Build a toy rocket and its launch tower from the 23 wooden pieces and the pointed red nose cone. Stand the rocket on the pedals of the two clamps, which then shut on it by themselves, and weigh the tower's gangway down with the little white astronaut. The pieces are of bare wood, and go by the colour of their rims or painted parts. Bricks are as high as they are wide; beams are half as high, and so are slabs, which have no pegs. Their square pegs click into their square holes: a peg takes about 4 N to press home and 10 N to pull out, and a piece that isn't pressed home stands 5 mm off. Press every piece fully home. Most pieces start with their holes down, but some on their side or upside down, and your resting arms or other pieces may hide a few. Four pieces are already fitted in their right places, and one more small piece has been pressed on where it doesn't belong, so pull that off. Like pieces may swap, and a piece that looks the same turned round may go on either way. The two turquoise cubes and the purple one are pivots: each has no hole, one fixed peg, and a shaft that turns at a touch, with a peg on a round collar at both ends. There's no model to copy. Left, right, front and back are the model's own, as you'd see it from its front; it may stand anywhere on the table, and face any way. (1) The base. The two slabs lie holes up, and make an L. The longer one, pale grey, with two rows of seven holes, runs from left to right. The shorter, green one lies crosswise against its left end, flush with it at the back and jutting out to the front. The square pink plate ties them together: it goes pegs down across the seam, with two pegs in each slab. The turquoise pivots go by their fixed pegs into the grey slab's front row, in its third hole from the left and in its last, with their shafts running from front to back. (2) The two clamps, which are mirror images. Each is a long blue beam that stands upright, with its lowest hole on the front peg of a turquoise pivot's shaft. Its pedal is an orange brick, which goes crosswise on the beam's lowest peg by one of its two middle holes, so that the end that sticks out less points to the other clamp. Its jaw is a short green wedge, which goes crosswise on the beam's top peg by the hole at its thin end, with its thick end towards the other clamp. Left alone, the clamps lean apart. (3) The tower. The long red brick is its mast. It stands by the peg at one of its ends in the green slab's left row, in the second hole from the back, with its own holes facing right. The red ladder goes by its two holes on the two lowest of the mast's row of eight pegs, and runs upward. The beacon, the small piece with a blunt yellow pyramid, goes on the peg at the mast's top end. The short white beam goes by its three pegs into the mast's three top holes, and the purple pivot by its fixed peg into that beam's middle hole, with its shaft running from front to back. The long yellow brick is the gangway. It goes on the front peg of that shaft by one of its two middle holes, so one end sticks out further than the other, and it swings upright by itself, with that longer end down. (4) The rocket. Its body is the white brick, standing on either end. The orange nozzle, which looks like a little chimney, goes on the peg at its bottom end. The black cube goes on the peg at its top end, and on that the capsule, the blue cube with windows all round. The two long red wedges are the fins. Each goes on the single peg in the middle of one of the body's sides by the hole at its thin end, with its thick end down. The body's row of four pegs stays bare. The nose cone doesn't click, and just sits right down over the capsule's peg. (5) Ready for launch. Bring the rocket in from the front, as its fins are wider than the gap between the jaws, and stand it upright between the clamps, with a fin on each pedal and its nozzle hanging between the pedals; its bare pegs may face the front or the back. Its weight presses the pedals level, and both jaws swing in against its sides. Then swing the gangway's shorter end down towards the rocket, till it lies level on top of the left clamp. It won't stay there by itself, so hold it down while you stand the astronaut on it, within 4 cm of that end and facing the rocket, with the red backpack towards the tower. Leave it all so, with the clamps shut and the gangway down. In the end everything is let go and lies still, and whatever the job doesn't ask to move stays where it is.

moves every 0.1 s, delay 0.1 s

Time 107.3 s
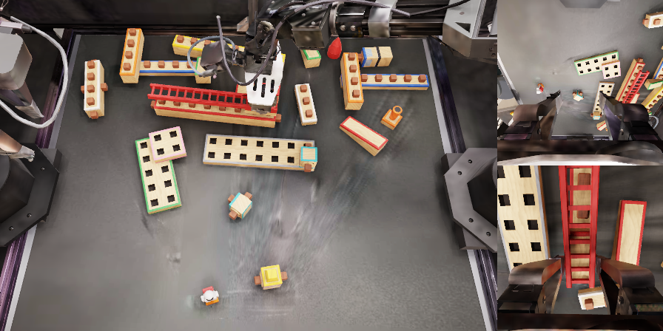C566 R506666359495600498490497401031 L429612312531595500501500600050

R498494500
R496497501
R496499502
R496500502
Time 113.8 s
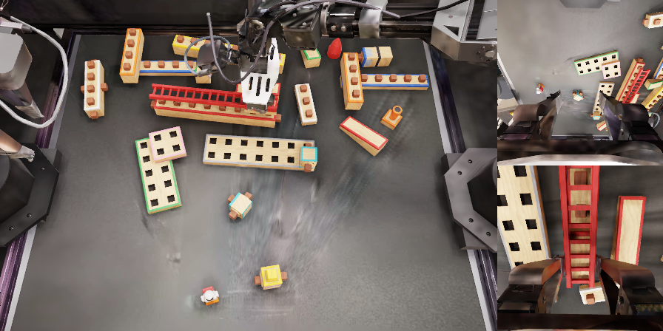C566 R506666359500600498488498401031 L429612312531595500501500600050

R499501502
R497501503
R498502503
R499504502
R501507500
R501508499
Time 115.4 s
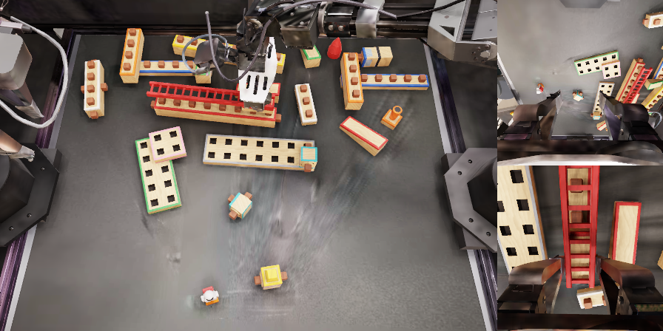C566 R504666360499600498488498401031 L429612312531595500501500600050

R503505499
R501504499
R501503500
R500500500
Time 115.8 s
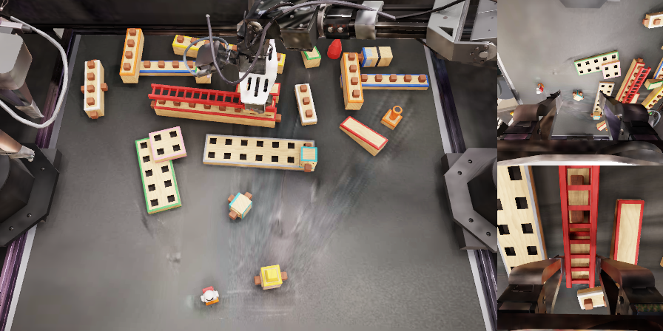C566 R505667360500600498488498401031 L429612312531595500501500600050

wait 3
R500497501
R500494500
R500491498
R500488496
R499488497
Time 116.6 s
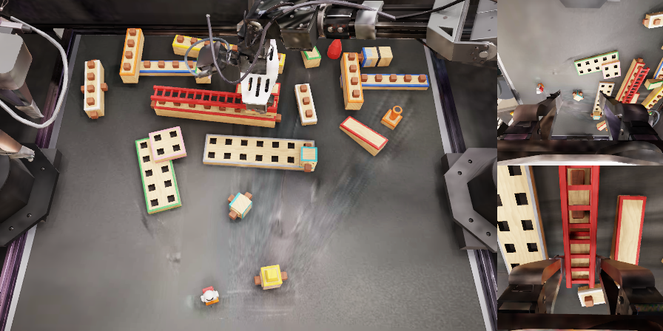C566 R506667360501600497488497401031 L429612312531595500501500600050

R498489498
R498490498
R498491498
R498493498
R498494498
R498494497
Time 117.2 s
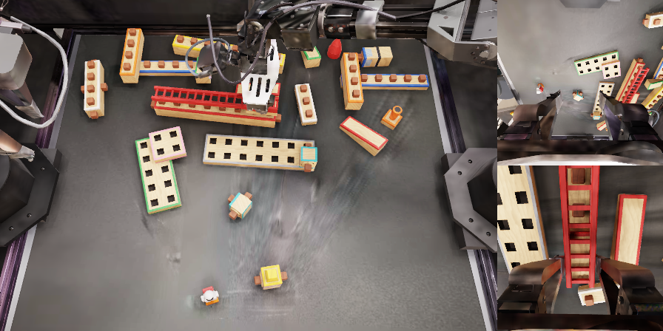C566 R506667360501600497488497401031 L429612312531595500501500600050

R498494497
R499493498
R499494497
R499494497
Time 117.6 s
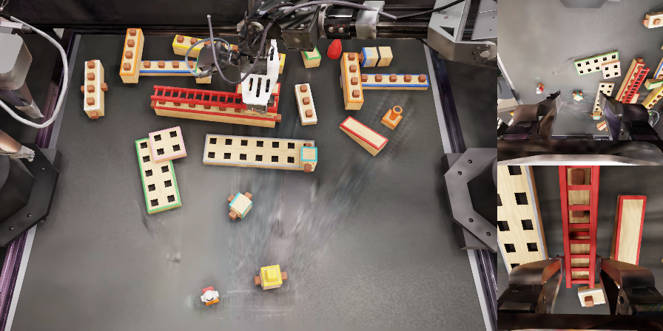C566 R506667360501600497488497401031 L429612312531595500501500600050

R498494499
R498495499
R498496499
R499498499
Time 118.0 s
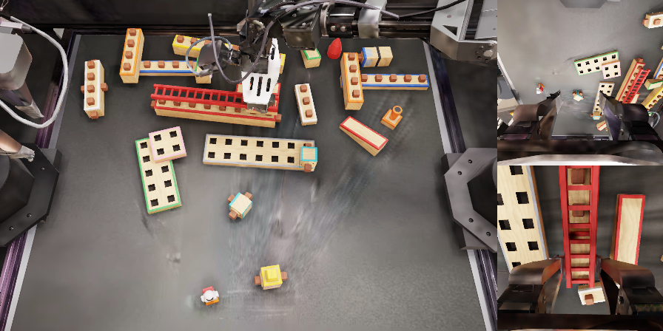C566 R506666360500600498488498401031 L429612312531595500501500600050

R499499499
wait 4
R500500502
R501501503
R502501504
R501501504
R501502503
R501503503
R501503503
R502504502
R502505502
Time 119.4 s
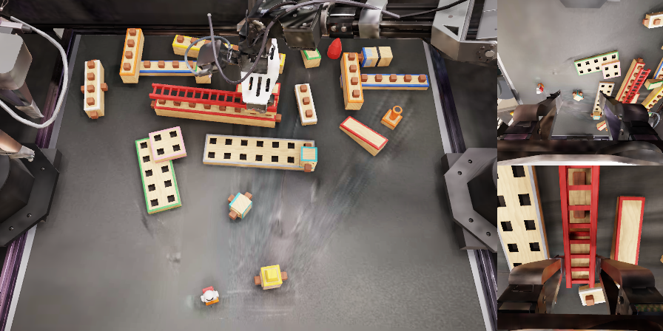C566 R506666359500600498488498401031 L429612312531595500501500600050

R502505502
R502504502
R502504503
R502505503
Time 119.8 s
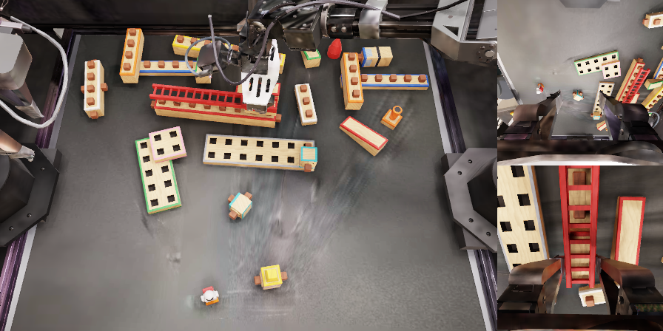C566 R506667359499600498488498401031 L429612312531595500501500600050

R502505502
R502505503
R502505502
R501504502
R501505502
R502505502
R501505501
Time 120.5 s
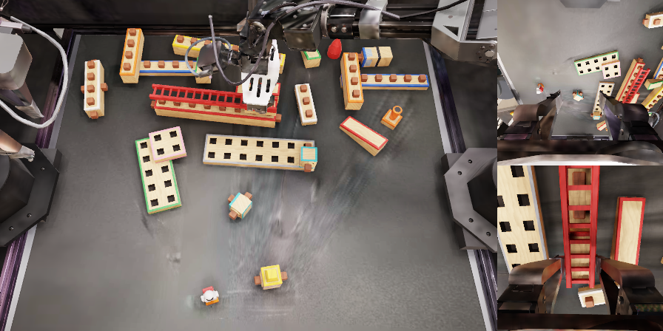C566 R506667360499600498488498401031 L429612312531595500501500600050

R501506500
R502507500
R502507500
R501505501
R500500500
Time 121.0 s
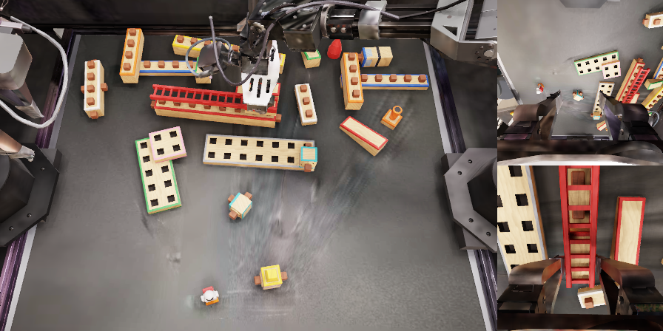C566 R506667360499600498488498401031 L429612312531595500501500600050

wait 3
R499497500
R499493501
R497491499501499503490
R495489497501498505490
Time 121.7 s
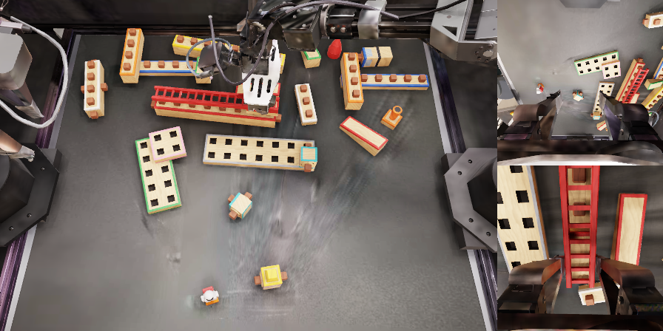C566 R506667359501600497488498401031 L429612312531595500501500600050

R496489498501498504490
R497489498501499503490
R498491498
R497492498
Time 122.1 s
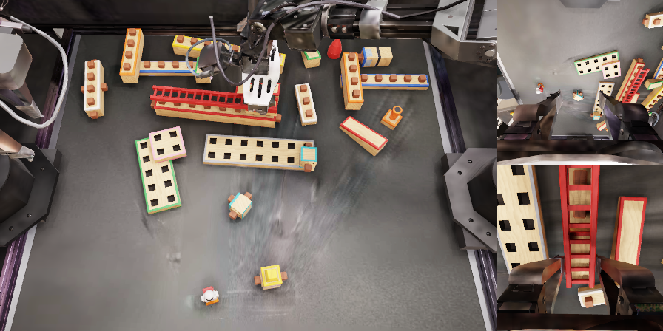C566 R506667359499600498489498401031 L429612312531595500501500600050

R497493498
R497495498
R498494497
R498494497
